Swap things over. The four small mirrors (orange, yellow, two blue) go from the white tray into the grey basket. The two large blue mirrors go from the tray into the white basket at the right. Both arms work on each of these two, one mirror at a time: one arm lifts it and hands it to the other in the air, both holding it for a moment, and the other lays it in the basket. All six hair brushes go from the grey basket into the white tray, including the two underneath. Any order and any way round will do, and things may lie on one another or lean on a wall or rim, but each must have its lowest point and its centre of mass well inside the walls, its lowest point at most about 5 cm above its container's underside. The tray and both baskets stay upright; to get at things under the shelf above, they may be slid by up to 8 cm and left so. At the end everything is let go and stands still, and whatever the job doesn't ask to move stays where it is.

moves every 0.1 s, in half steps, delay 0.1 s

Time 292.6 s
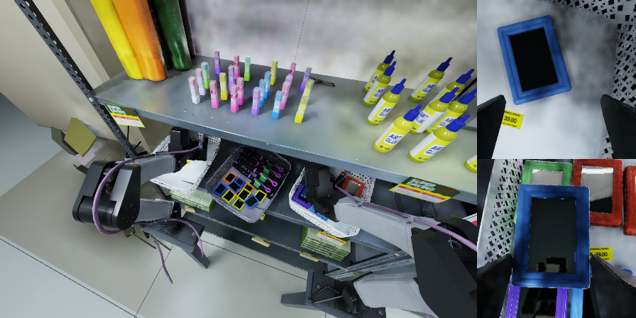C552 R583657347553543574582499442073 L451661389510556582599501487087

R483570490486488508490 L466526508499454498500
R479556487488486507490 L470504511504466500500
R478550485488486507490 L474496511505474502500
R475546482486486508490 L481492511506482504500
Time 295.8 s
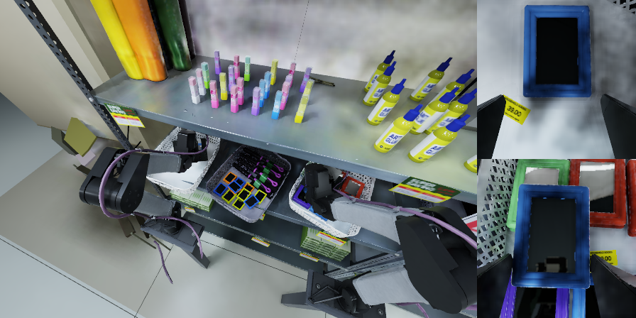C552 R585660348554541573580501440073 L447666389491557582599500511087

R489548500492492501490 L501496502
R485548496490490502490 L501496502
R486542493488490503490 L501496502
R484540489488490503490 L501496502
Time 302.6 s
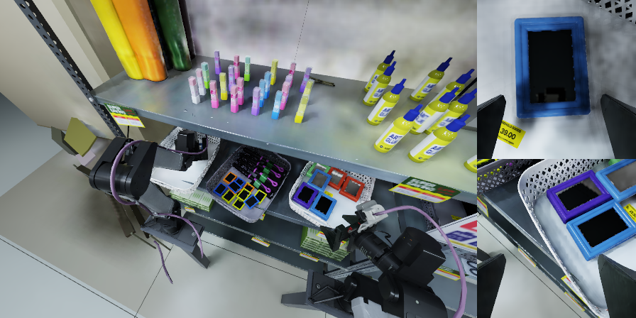C552 R574643301467536587593499536086 L447670394496556583600499505087

R483486496503490503500 L499532507494504502500
R483486496503490503500 L497522503
R483486496503490503500 L495520498
R481486497503490503500 L493520494
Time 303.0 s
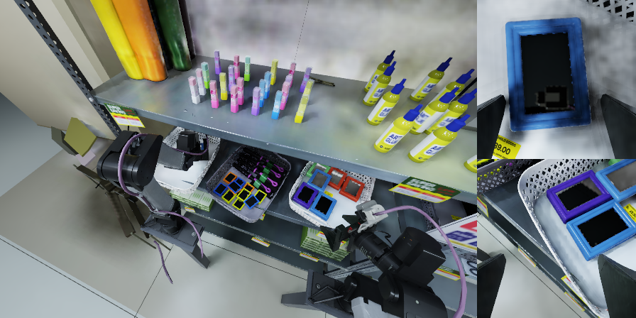C552 R574643301467536587593499536086 L448672396498556583600500503087

R481486495503490503500 L495520493
R483486496503490503500 L495520493
R483486496503490503500 L493520494
R483486496503490503500 L495520493
R483486496503490503500 L495520493
R483486496503490503500 L495520493
R481486497503490503500 L493520494
R481486495504490505500 L495520493
R483486496503490503500 L494518492
R483486496503490503500 L494518492494500501500
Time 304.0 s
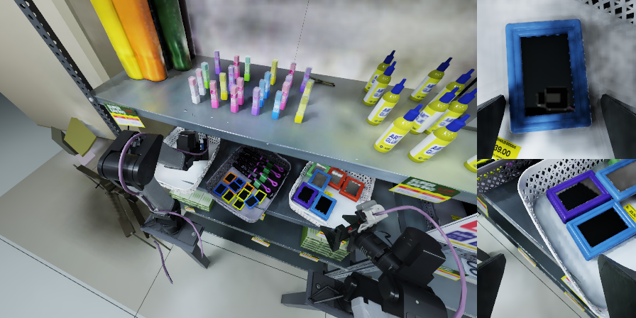C552 R574643301467536587593499536086 L448672397498555583600500502087

R481486497503490503500 L494518492494500501500
R481486497503490503500 L494518492
R483486496503490503500 L494518492
R483486496503490503500 L494518492
R483486496503490503500 L496518491
R483486496503490503500 L496518491
R481486497503490503500 L498518490
R481486495504490505500 L498516490
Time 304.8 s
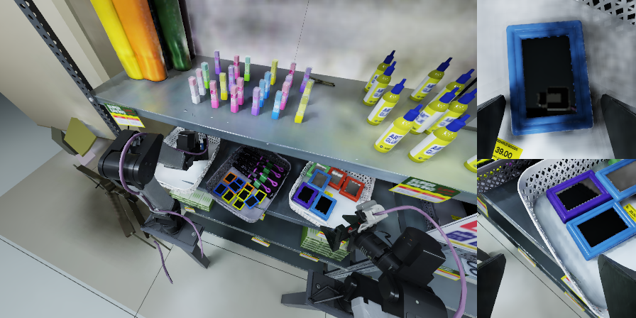C552 R574643301467536587593499536086 L447672397498555583600501502087

R483486496503490503500 L497516488
R483486496503490503500 L498516490
R481486497503490503500 L498516490
R481486497504490505500 L498516490
R483486496503490503500 L497516488
R483486496503490503500 L497516488
R483486496503490503500 L497516488496500500460
R481486497504490505500 L497516488496500500460
R481486495504490505500 L503516488493500499460
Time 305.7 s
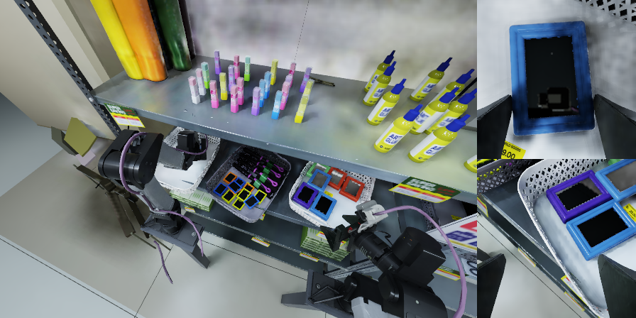C552 R574643301467536587593499536086 L447672397498555583600501502074

R481486495503490503500 L503518488493500499460
R481486497503490503500 L503516488495500498460
R483486496503490503500 L503516488
R483486496503490503500 L503516488495500498490
R483486496503490503500 L503516488495500498490
R481486497504490505500 L503516488495500498490
R481486495504490505500 L504498489497502499490
R483486496503490503500 L507480491500502500490
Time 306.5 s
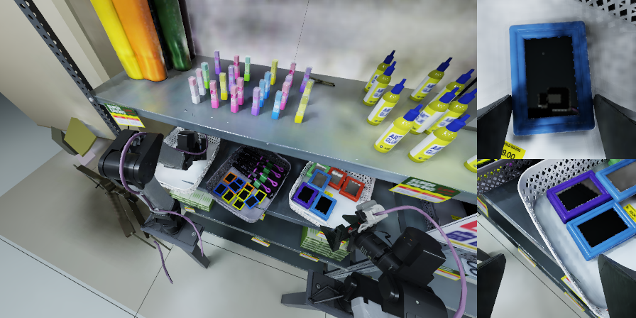C552 R574643301467535587593499536086 L447672397498555583600501502074

R483488496503490503500 L505458482
R483488496503490503500 L505436476
R485488496503492503500 L507430486508500499490
R485488496503492503500 L510426502516500497490
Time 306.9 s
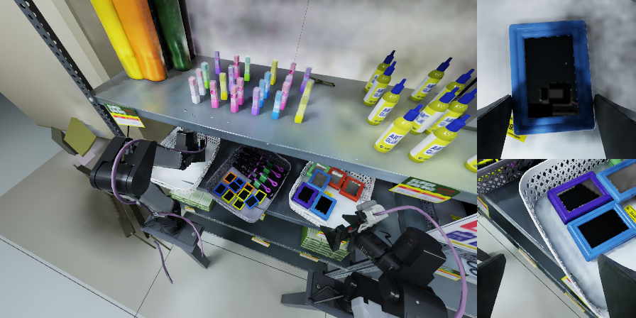C552 R574643301466535587593499536086 L446670392497561579600502502074

R485488496503492503500 L509442511516500497490
R485488496503492503500 L508454514514500496490
R486488497503492503500 L509462516512500497490
R486488497503492503500 L509462516512500497490
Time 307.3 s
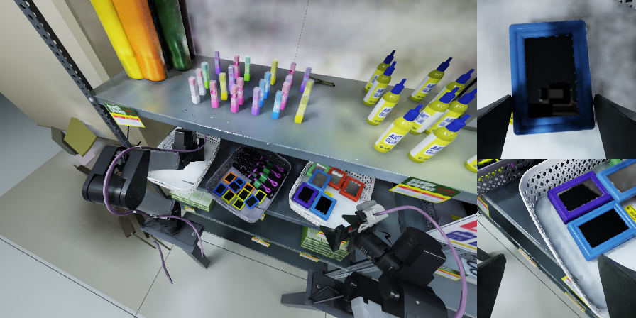C552 R574643301466535587593499537086 L446667390498560580600502502074

R486490497503492503500 L508460518512500497490
R488492497503492503500 L507462517513500499490
R488492498503494501500 L507462517514500498490
R488492498503494501500 L507462517513500499490
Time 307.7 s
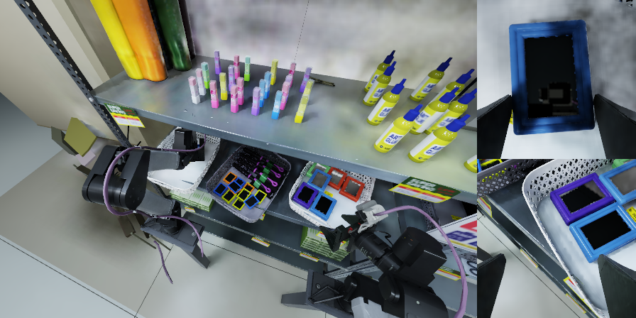C552 R573642301465535587593500538086 L446667390498560580600502502074

R490492498 L509462516512500497490
R493492499 L509462516514500496490
R493492499 L509462516514500498490
R493492499 L507462517514500498490
R493492499 L509462516513500499490
R493492499 L507462517513500499490
R493494499 L507462517514500498490
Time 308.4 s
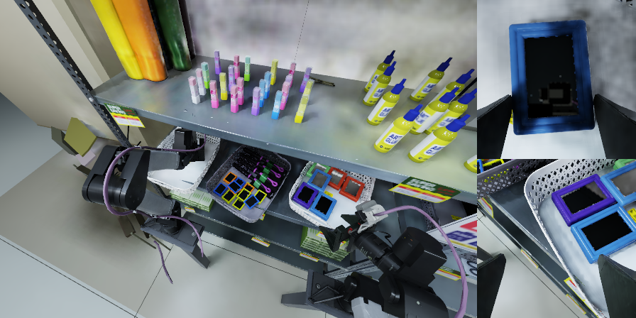C552 R572642301464534587592500539086 L446667390498560580600502502074

R495496498 L507462517514500498490
L507462517513500499490
L507462517513500499490
L507462517514500498490
L507462517514500498490
L507462517513500499490
L507462517513500499490
